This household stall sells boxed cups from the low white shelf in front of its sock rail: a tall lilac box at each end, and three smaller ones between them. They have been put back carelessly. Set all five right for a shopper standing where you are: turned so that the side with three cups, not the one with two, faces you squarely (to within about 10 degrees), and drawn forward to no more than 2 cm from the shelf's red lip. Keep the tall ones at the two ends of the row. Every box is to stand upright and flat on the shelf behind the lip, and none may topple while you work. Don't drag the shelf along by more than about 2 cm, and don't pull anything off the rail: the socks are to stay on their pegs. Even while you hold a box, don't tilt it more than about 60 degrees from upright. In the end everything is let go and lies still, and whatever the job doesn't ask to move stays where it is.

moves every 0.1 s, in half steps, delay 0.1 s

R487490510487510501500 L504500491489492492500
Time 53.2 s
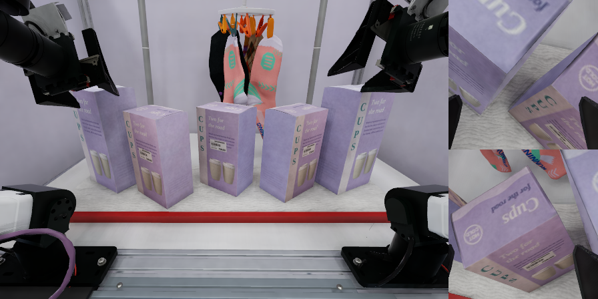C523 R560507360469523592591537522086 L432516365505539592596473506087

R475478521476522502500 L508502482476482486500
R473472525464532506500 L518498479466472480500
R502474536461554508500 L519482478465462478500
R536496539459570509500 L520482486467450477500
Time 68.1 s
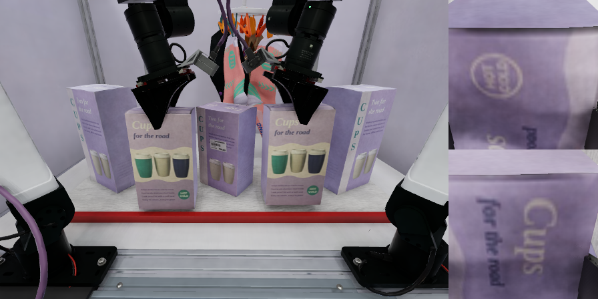C523 R537529360473596497501503600080 L469530359528596497501497400081

L502488508
L502488508
R497496499505498504490 L502488508
R495494503505498504490 L504488507
R495496503 L503490505
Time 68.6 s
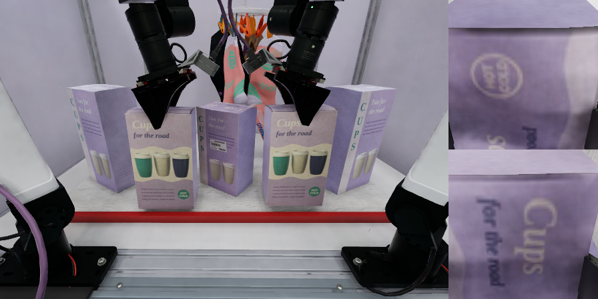C523 R538529359472596498501502600080 L469529359528596497499498400081

R494500506 L502494503
R496502505
R497502502
hold
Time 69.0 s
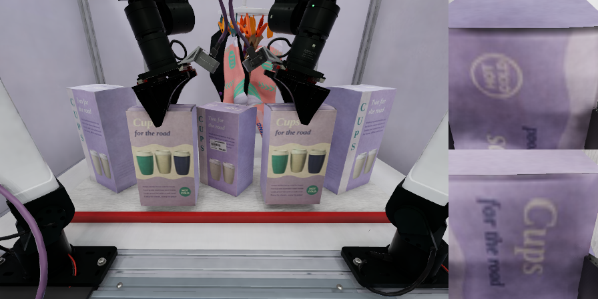C523 R537529360471596499500501600080 L469529359529596498499498400081

hold
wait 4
R500512500 L502510499
R500522500 L502522499
R500526500 L502528499
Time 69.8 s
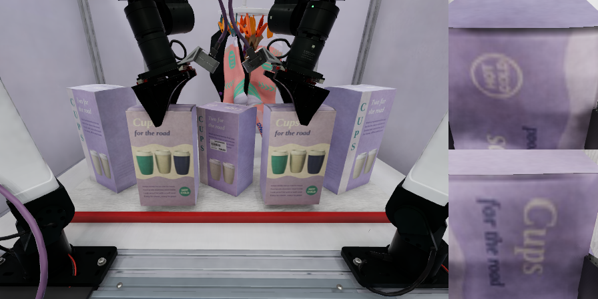C523 R537531360472596498500502600080 L469529360529596498499499400081

R498520501 L501534497
R497508502 L500530496
R496506505 L497520495
R494506506502502503514 L497512495501500497514
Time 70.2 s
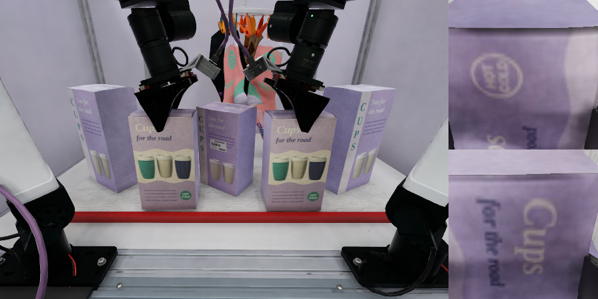C523 R538533359472596498500502600080 L470532360528596498499498400081

R494506506501500502507 L497512495501500497506
R494506506501500502505 L496512493500500500505
R495506507 L495512491
R494506506 L496514493
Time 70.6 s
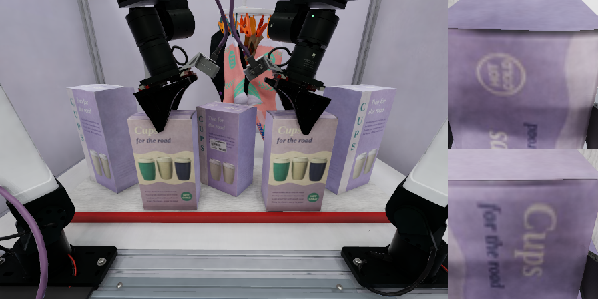C523 R538533359472596498500502600086 L470531360531595500499500400086

R494504506 L497518495
R493504508 L497516495496500505500
R493504508 L497516495494500506500
R495492507 L495500496496500505500
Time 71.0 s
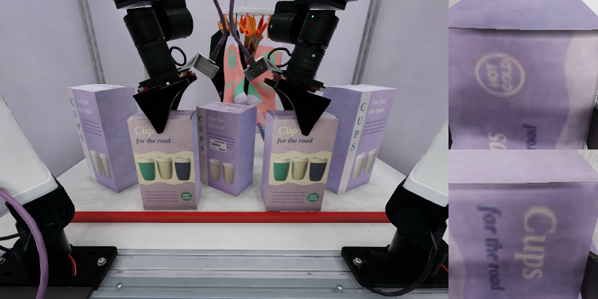C523 R538533359472596498500502600086 L470533360531595500499500400087

R496482505 L495484496
R496462505 L495464496
R497444504 L499444498
R502428499 L499426498
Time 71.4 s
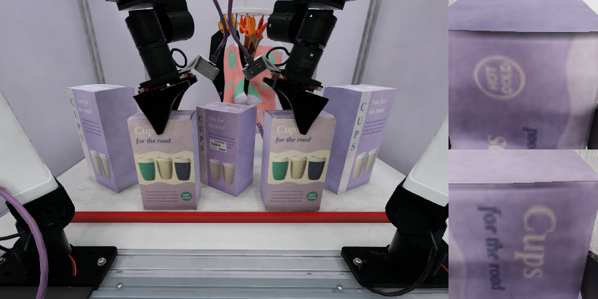C523 R536531361470596500500500600086 L470531360530595499499499400087

R509422488 L495422496
R519426480503502501500 L495426496506500494500
R523434476506502503500 L494432497512500489500
R528446468507502505500 L494436494516500484500
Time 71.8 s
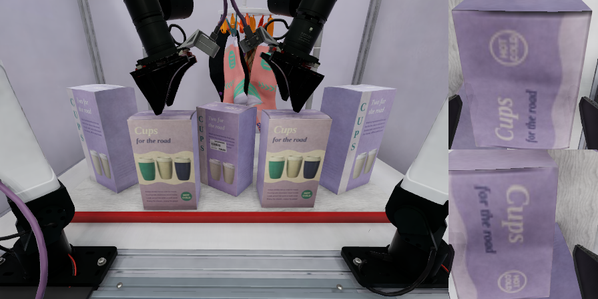C523 R534521364465594506500494600086 L470522360531595500499500400087

R530442467509502508500 L493430492521500481500
R504450479510510510500 L481430511523486485500
R480466493509518511500 L468438529522470490500
R452484509505528513500 L457452545520456498495
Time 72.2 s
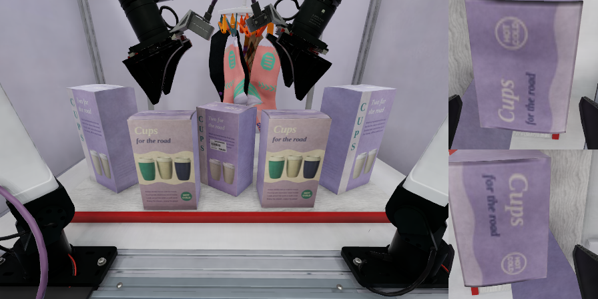C523 R533513362458590514502486599086 L469514361538592509502509400087

R435494527506536515500 L452464553516448505495
R454498528503536510500 L462470542514456504500
R451504535503540510500 L464468546515456503486
R446508539504544511500 L461470549515452506486
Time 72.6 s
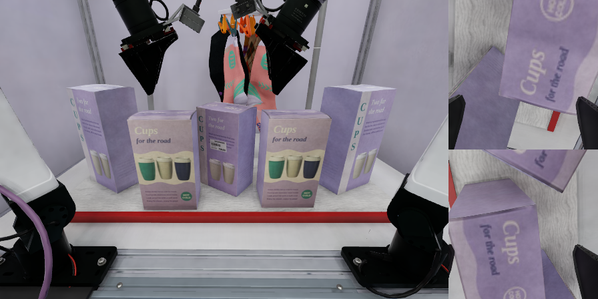C523 R522511366450584522514483597086 L463512366532593520521513403078

R459508532504538507500 L468472545514458504490
R450510537505540509500 L466470549515456506479
R447508544507542512500 L462472551515452506480
R457510538507538508500 L466472546515458503485
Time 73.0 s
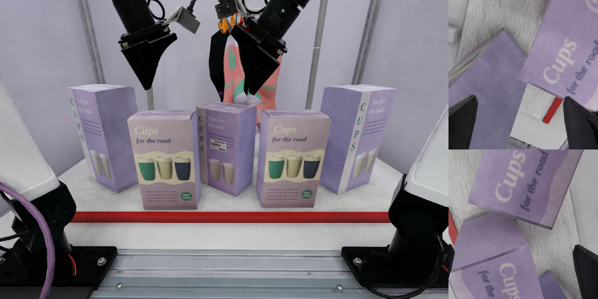C523 R512512369447579531528481594086 L458510372525593528538518409049

R453516543508540509500 L461472549516454505479
R450520549510542513500 L458470551516452505480
R462520542508538509500 L467468548518458504485
R462522542509536508500 L462470551518454504482
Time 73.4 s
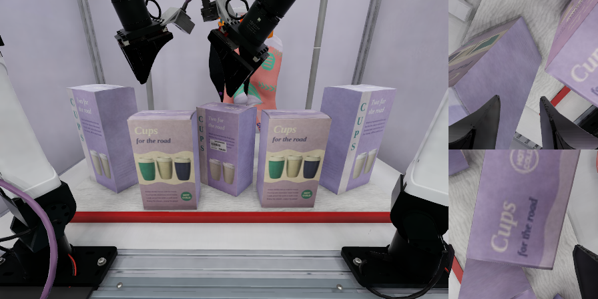C523 R502515374446574540541481589086 L454509377516592535553522418028

R463520544510536510500 L458470551519450505483
R477514536508530507500 L449466561522442506482
R492510527505524502500 L443466566523438508494
R507504521503520498500 L443468562523440508500
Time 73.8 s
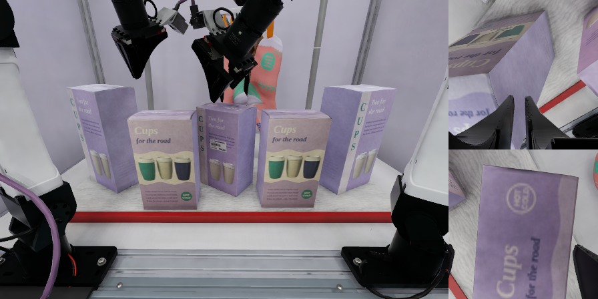C523 R496517377446570547550481585086 L448507384505591542568527432002

R513502515503516496500 L446470555520444507500
R514504513502514495500 L452470545519452505500
R515504510502512495500 L465472531518464504500
R514506508502510495500 L468476525516468505500
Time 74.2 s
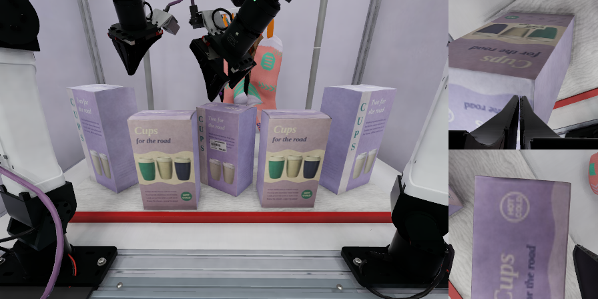C523 R496517379448569551553480582086 L443506391493589546580532449002

R511504503500506496500 L471476521515472506500
R509504500 L471476526515472506500
R505504497 L469476527514474504500
R504504495 L470478524514474504500
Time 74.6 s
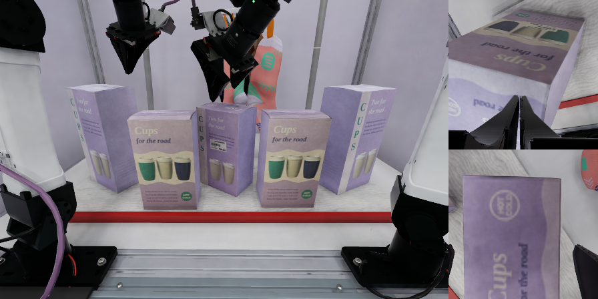C523 R497517380450569553556479580086 L441506393488587547583535457002

R503502496 L469478522514474504500
L472476520514476504500
L478478517514480504500
L480478514512484505500
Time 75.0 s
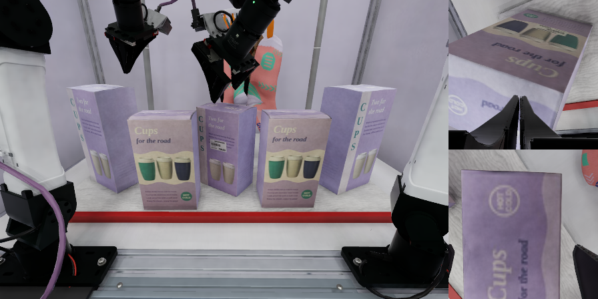C523 R498518379451570552556479580086 L439506394485587548586536463002

L483480510511488503500
L485480511509490504500
L485480511509490504500
L485480511509490504500
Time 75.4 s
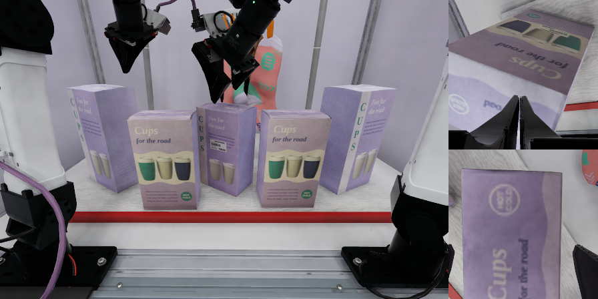C523 R498518379451570552555479580086 L438505395483586548586537465002

L486484508508492502500
L490490503505494502500
L494494501
L500496500
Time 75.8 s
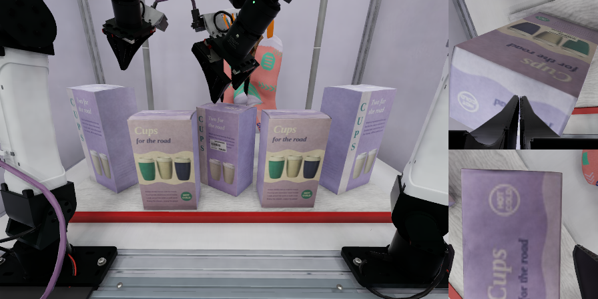C523 R498518379451570552555479580086 L436503396480584550587539469002

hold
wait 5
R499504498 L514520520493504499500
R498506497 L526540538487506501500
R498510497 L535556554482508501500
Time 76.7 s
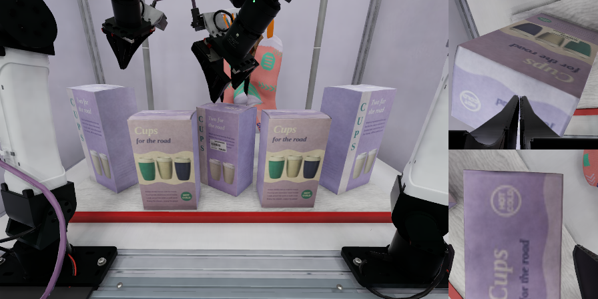C523 R498517379451570552555479581086 L437504398480584550587539470002

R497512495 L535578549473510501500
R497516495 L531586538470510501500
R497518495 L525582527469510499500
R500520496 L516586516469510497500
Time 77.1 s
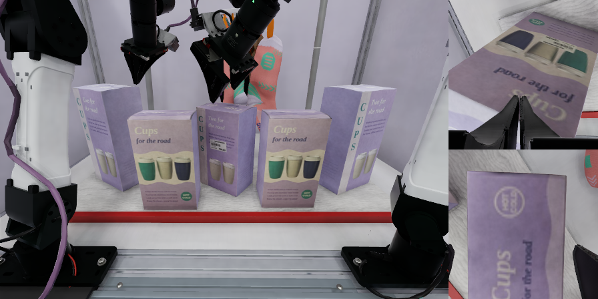C523 R497518378450570551554479581086 L441516405478590538586536463002

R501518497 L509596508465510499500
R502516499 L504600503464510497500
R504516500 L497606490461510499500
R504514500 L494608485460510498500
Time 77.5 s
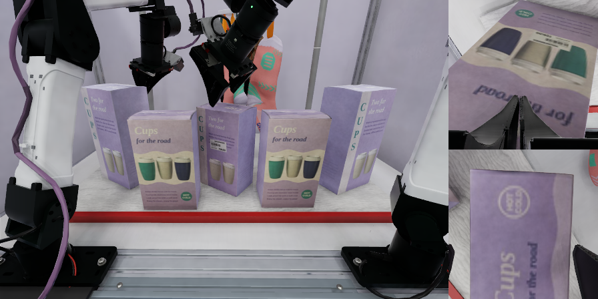C523 R497520378451570551554479581086 L441528405479594525585531457002

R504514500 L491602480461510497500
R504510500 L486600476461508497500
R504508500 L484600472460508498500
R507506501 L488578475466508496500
